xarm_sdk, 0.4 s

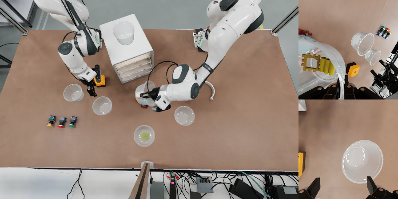R 498 -351 176, 23 6 -97, 93 27 24, 89. L 553 -26 248, -18 -72 -67, 35 -68 64, 9. Camera 844 38 1050, -31 -2 -95, -1 100 -2
right.set_servo_cartesian([498.4, -350.9, 175.5, 166.2, 0.2, 106.1])
right.set_gripper_position(849)
left.set_servo_cartesian([553.3, -26.0, 248.3, 136.2, 22.0, 7.3])
left.set_gripper_position(83)

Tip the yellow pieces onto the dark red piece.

right.set_servo_cartesian([498.6, -350.8, 175.6, 166.2, 0.3, 106.1])
right.set_gripper_position(850)
left.set_servo_cartesian([559.3, -97.9, 223.5, 118.9, 20.7, 0.4])
left.set_gripper_position(78)
